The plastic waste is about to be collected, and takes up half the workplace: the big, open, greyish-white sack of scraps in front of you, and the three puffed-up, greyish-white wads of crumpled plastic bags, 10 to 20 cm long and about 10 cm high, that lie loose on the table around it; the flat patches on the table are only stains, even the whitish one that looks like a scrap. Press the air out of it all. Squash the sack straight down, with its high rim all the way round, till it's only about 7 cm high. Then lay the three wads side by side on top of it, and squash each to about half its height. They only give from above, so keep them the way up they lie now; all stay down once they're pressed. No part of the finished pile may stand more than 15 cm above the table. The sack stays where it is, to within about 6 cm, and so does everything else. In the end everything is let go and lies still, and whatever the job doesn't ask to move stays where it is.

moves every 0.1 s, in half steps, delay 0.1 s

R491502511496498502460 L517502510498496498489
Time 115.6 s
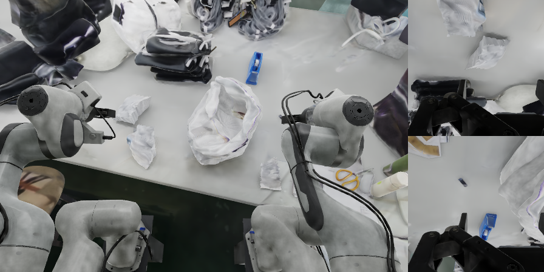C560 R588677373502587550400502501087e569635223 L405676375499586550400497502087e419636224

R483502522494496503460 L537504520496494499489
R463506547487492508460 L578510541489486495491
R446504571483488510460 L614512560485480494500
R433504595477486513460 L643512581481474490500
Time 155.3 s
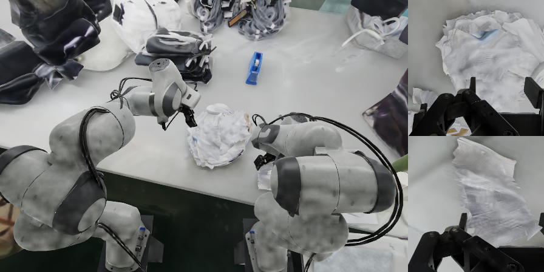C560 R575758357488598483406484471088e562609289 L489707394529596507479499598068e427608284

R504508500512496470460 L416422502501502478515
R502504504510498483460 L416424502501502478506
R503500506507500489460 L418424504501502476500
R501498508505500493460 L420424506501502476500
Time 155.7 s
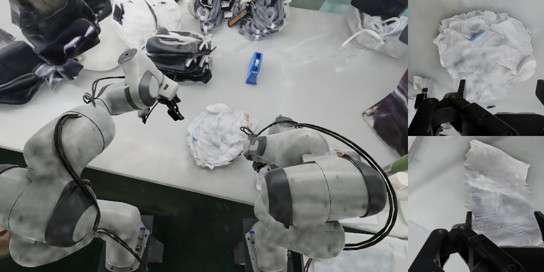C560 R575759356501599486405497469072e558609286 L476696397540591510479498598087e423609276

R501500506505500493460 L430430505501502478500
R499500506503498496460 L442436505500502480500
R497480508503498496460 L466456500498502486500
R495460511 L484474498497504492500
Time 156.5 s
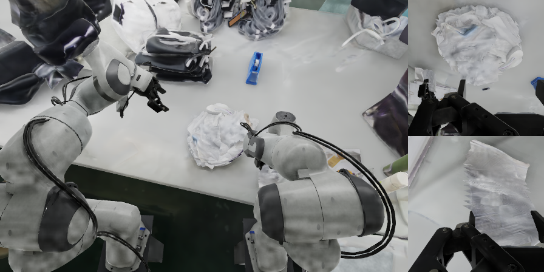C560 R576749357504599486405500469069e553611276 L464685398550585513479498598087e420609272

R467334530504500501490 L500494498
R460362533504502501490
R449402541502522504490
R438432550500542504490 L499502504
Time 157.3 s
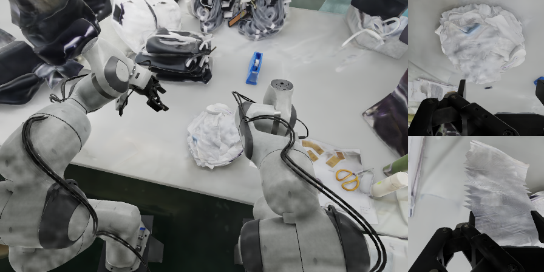C560 R562720370504600491400504500069e546615263 L464684398551585510480501598087e420609273

R381496613495586511490
R380496618495588511490
R380496622498588512490
R379496626499588512490
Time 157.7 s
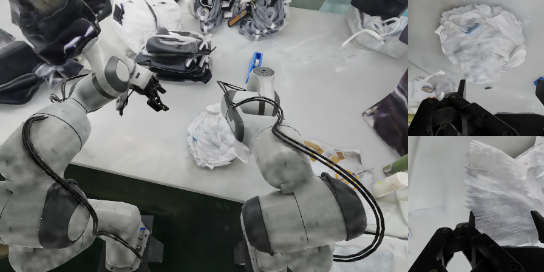C560 R547720383500600490409504542069e548612276 L464684398551585510480501598087e420609273

R379496626499588510490
R383494625499588510490
R384494621499584510490
R411492596499562512490
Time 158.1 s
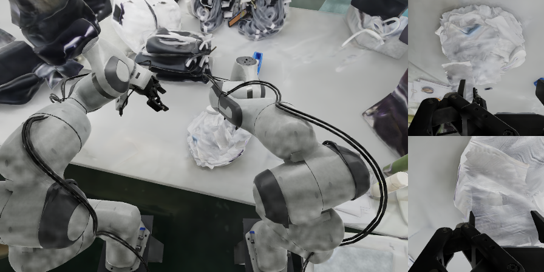C560 R531720397497600494436503577069e555610291 L464685398551586510480501598087e420609273

R409492596500562514490
R435494575498546514490
R420496585498554512490e596538625
R403500593499566512490
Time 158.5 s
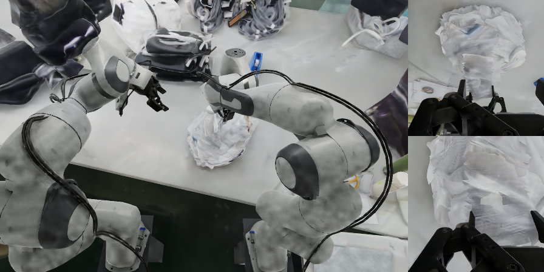C560 R522719407494600496459501591069e567611304 L464685398551586510480501598087e420609273

R402512589499568510490
R411528578497562510490
R435562560497542510490
R452588550497526508490
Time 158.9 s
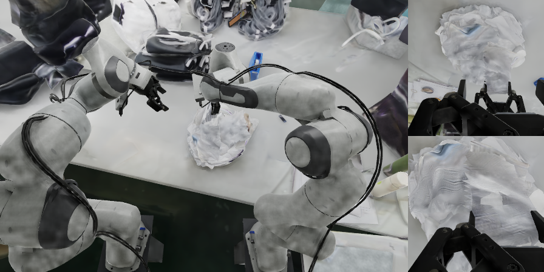C560 R510720417491600500491499600069e574616319 L464684398551586510480500598087e420609273

R468596538497514506490
R477594529497508504490
R481566523499504504490
R482538520
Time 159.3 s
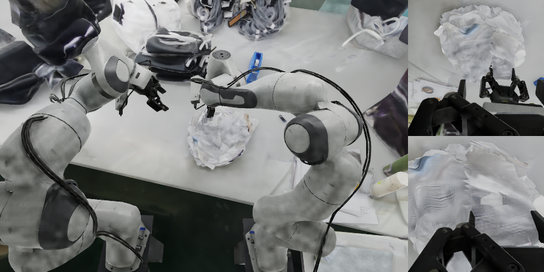C560 R507732421489599499498500600069e576622328 L464684398551586510480500598087e420609273

R484518518
R486510518
R488508518
R490508515
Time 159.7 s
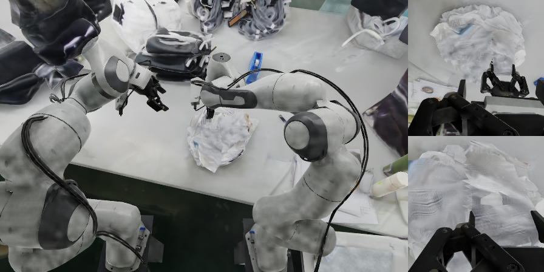C560 R506734421488599499498501600069e577623330 L464684398551586510480500598087e420609273

R490510513
R493508509
R495506507
R499502504
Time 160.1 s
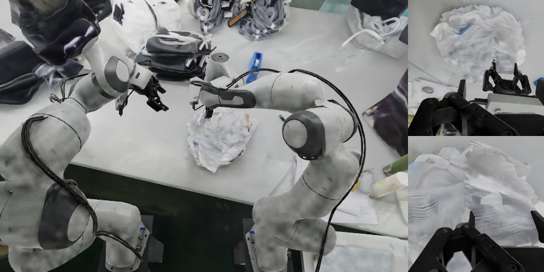C560 R505735423488599500499500600069e577624332 L464684398551586510480500598087e420609273

hold
hold
hold
hold
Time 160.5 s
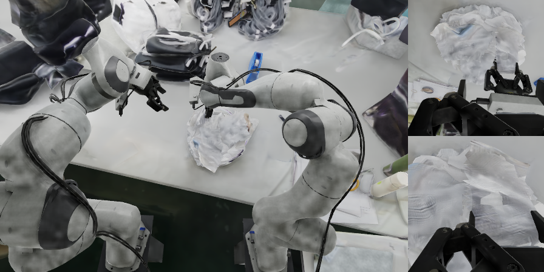C560 R505735423488599500499500600069e577625333 L464684398551586510480500598087e420609273

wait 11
R501500496
R501500496
R501502496
R501502496
R507516493
R511530491
R513542490
R515550494
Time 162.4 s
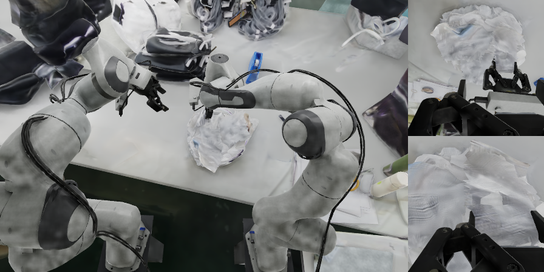C560 R505737422489599499499501600069e577625333 L464684398551586510480500598087e419609273

R512538499500502502519
R506526503500502502519
R501500506500502504519
R497480508502502504512
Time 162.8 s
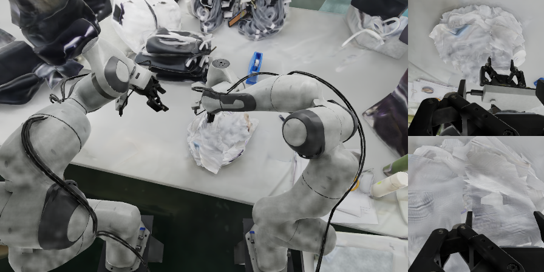C560 R507741420490599499499501600079e577625333 L464684398551586510480500598087e419609273

R499454508
R499430506
R500424502
R504428498
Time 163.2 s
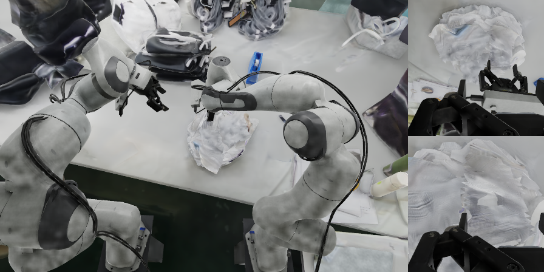C560 R507736421489599501499499600088e577623330 L464684398551586510480500598087e419609273

R505446495496498502460
R503460496494498503460
R504474498494498503460e493492489
R502480498493498505460e495496495
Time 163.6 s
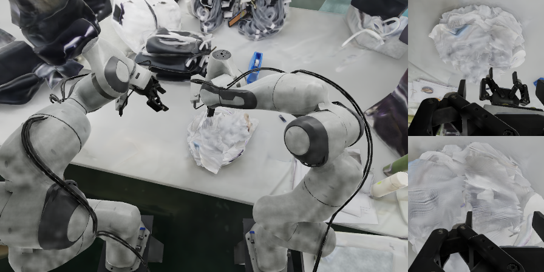C560 R507728421490599503500497600071e576620326 L464684398551586510480500598087e419609273

R502488500495498505460
R500494500494498503461
R500518500494498503470
R498542500494498503479
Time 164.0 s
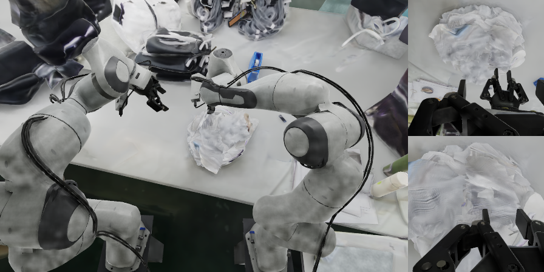C560 R507727421489599502500498600034e575620325 L464684398551586510480500598087e419609273

R498570500494498503488
R494592503
R493590507
R491580507
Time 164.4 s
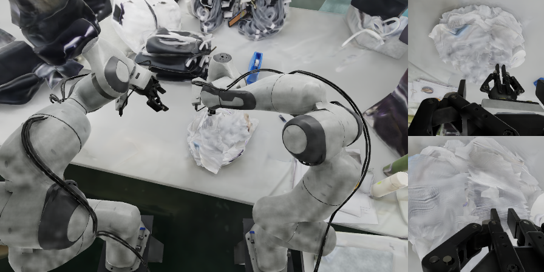C560 R508734420490600500499500600017e575621328 L464684398551586510480500598087e419609273

R491574505
R491570505
R493568505
R493568505
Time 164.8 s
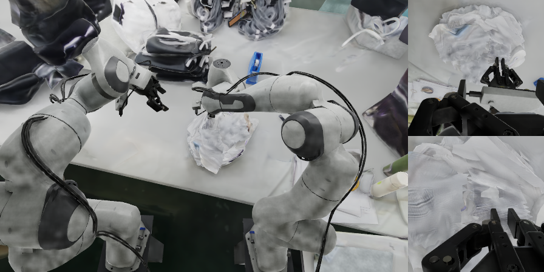C560 R508741420490599500499500600017e576624331 L464684398551586510480500598087e419609273

R493556505
R493546505
R493536505
R493536505
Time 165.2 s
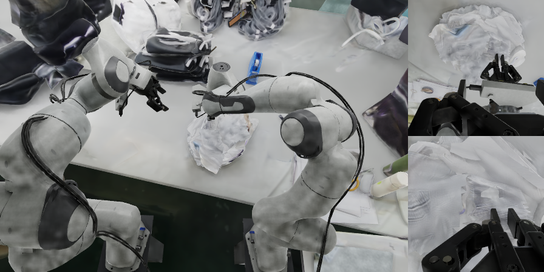C560 R508744420490599500499500600017e576625332 L464684398551586510480500598087e419609273

R495514505
R497492504e494498497
R502444504e490478471
R506396503
R518372498498498502540
R527362491500496502540
R537380477505478505540
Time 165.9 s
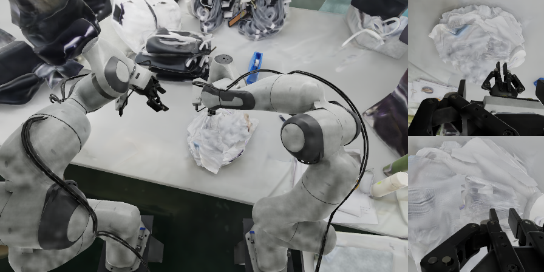C560 R508735421488599501500499600020e575622328 L464684398551586510480500598087e419609273

R546398468507460509540
R563418454512444513540
R559448456509454509540
R568452449513450508532
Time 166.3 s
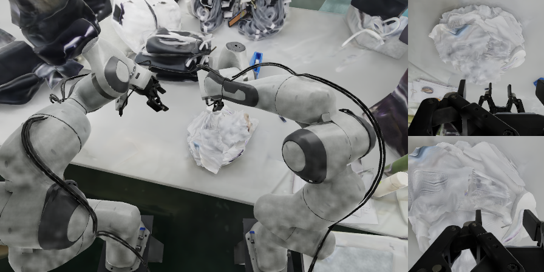C560 R512717419483598503485494599055e572614314 L464684398551586510480500598087e419609273

R551466455511460505524
R558452448515450506515
R547460460513460504507
R561446452517450508500
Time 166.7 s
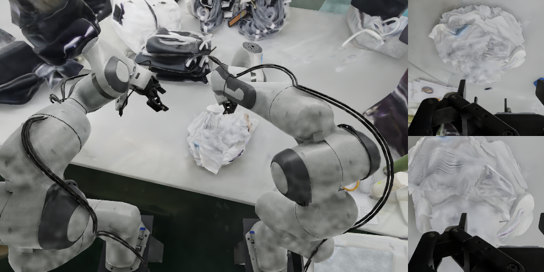C560 R520710413476597505461486591088e563610299 L464684398551586510480500598087e419609273

R572434445520438514500
R581420436522426517500e466500403
R580414434525424519500
R571416435525422521500
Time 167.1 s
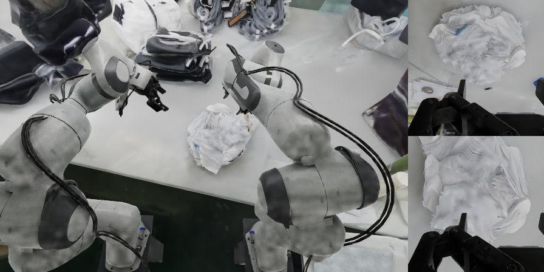C560 R530703407471596505440478577088e556610288 L464684398551586510480500598087e419609273

R549434443521436520500
R535450455516448516500
R513474472510466513500
R498488484505480509500
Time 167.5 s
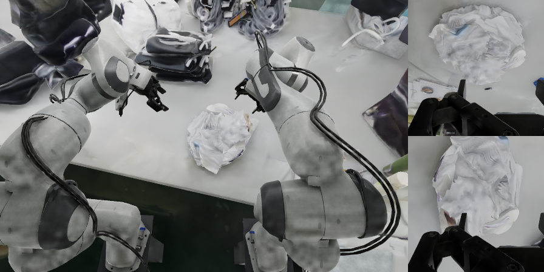C560 R542691399462593504420465549088e555610278 L464684398551586510480500598087e419609273

R491498491501488508500
R489500493501492506500
R489498495501494506500
R492498497499496506500
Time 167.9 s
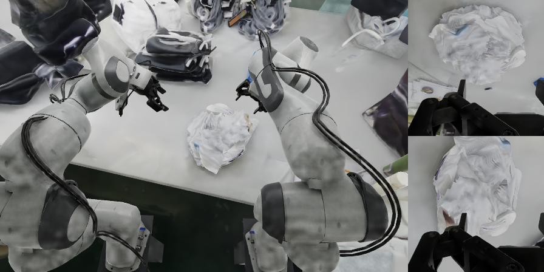C560 R542690398461592504418464544088e555610277 L464684398551586510480500598087e419609273

R494498497499496506500
hold
hold
hold
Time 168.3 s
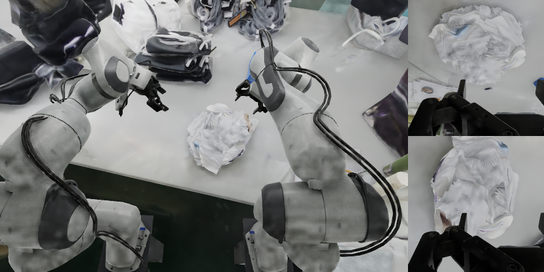C560 R542690397459591503418462542088e555610277 L464684398551586510480500598087e419609273

hold
hold
hold
hold
hold
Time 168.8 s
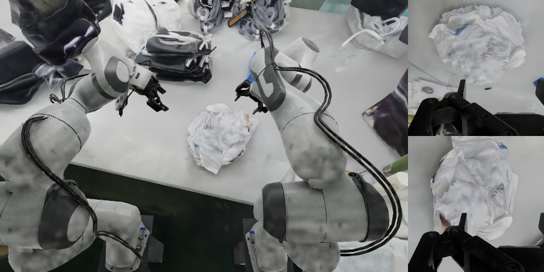C560 R541690397459591503418461542088e555610277 L464684398551586510480500598087e419609273

hold
R500498504
R500498504
R500498504
R500498504
R500496504
R500498504
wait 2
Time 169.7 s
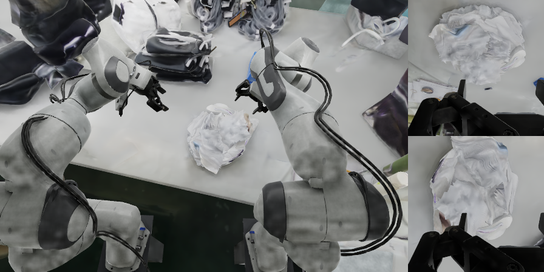C560 R541690397458591503418461542088e556610277 L464684398551586510480500598087e419609273

hold
hold
hold
hold
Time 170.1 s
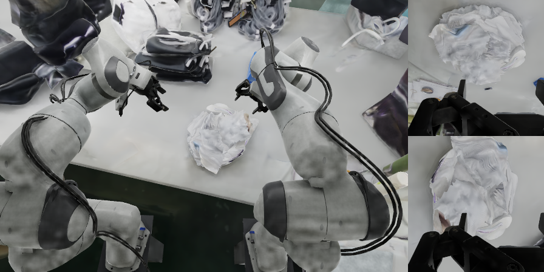C560 R541690397458591503418461542088e556610278 L464684398551586510480500598087e419609273

hold
hold
hold
hold
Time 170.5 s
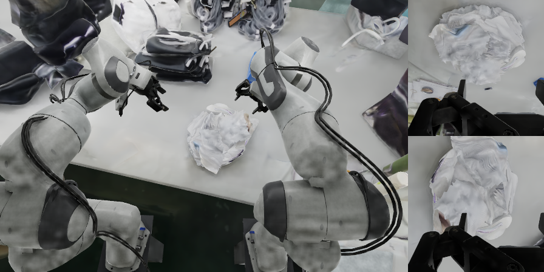C560 R541690397458591503418461542088e556610278 L464684398551586510480500598087e419609273

hold
hold
hold
hold
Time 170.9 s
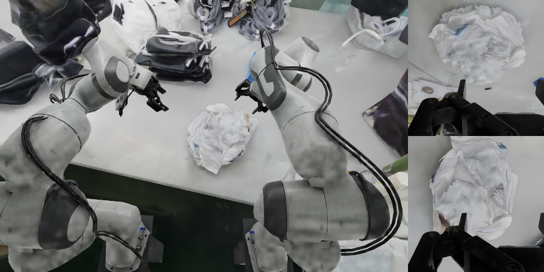C560 R541690397458591503418461542088e556610278 L464684398551586510480500598087e419609273

hold
hold
hold
hold
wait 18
done
